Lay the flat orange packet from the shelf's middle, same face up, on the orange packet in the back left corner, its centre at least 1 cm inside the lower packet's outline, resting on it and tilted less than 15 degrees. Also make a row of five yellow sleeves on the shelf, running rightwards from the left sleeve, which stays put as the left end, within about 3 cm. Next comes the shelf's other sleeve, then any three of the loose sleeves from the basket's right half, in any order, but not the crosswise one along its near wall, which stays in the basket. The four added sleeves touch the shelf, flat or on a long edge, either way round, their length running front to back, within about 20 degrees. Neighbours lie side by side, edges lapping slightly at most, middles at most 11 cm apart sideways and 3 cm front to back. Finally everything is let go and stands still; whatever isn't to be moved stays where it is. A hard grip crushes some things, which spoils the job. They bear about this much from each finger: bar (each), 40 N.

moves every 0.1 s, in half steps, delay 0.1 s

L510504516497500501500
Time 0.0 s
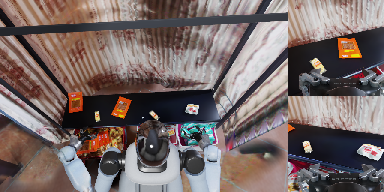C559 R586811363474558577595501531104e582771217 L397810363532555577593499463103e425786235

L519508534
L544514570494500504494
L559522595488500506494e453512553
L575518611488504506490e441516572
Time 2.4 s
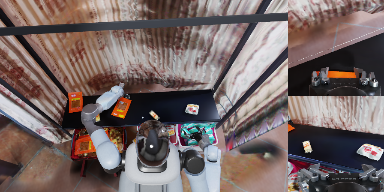C559 R586811363474558577595501531104e582771217 L451850458512593536595500467066e408740357

hold
hold
hold
L502502505
L503506508
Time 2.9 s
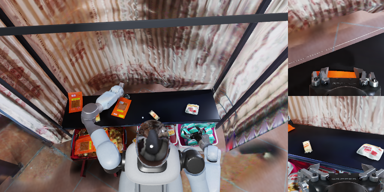C559 R586811363474558577595501531104e582771217 L450850458512593536595500467066e408739357

L501510507
L498510504e517478515
L498512504e520472518
L494508508
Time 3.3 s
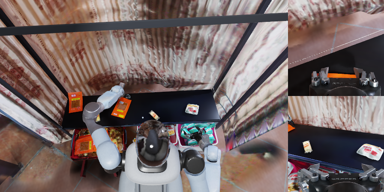C559 R586811363474558577595501531104e582771217 L452851459513592536595499468066e411738359

L496508509
L497508505
L499512502e516486512
L498516499e518484513
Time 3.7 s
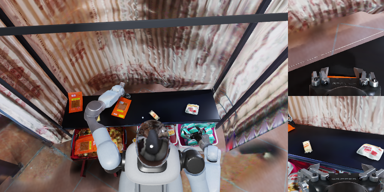C559 R586811363474558577595501531104e582771217 L452852461513592536595500468066e413737361

L493514501
L493506501
L496508500
L499514497e514490509
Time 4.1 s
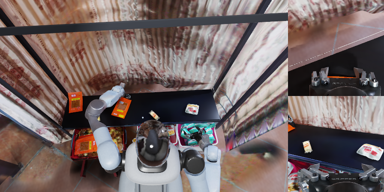C559 R586811363474558577595501531104e582771217 L451854461512592536595500467066e416735363

L499512497e515486510
L500500500500500500500
L500500500
hold
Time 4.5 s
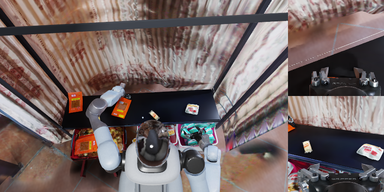C559 R586811363474558577595501531104e582771217 L452855462513592537595500468066e418734364

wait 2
L496502494499502502500
L492502489
L488502474496502503500
L482502463
L487502449492500503500e483468494
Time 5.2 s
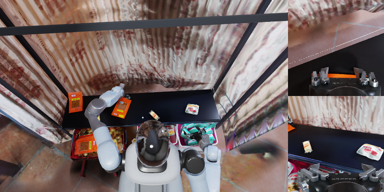C559 R586811363474558577595501531104e582771217 L450855459512593536594500467066e416732363

L491504440487500505500e490464497
L493502437486502507500
L493502435487502505500
L491504436487502505500
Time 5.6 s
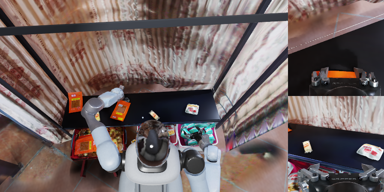C559 R586811363474558577595501531104e582771217 L448855448509595529595501468066e413726362

L493504435485502504500e498468499
L493502437489500504500e496462498
L487502439494502504500
L494504444
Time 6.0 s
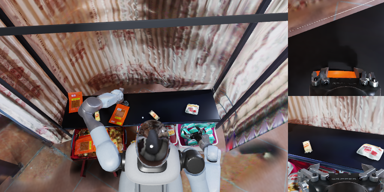C559 R586811363474558577595501531104e582771217 L446855437507597522595500468066e411721361

L494504453
L498502466e502474501
L499502475e513472506
L496502485
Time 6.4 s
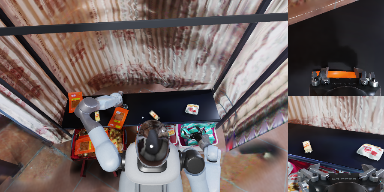C559 R586811363474558577595501531104e582771217 L445855430507597521595500468066e408717359

L497502492
L501502494
L500502496
L500504496
L500502496
L500502496
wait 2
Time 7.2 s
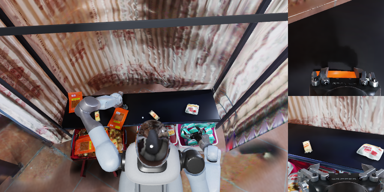C559 R586811363474558577595501531104e582771217 L445855429507598521594500467066e409715359

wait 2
L502490505
L504478511
L505454513505490489500
L507434517510480478500e460460468
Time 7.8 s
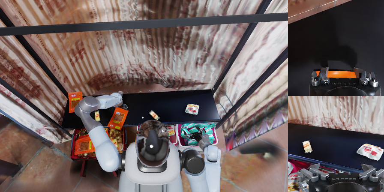C559 R586811363474558577595501531104e582771217 L445853429508598520595499468066e407714358

L500434496515474469500e431464440
L497444474519472465500
L492466438516468461495
L498476421516470461495
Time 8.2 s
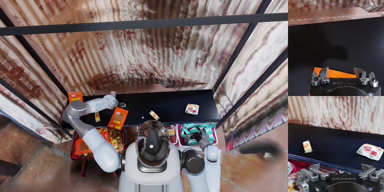C559 R586811363474558577595501531104e582771217 L444841427523591535597480486065e393710345

L498482411516470461495
L496486407516470461500e416546360
L494486406516470461500e431550356
L493486408516468461500
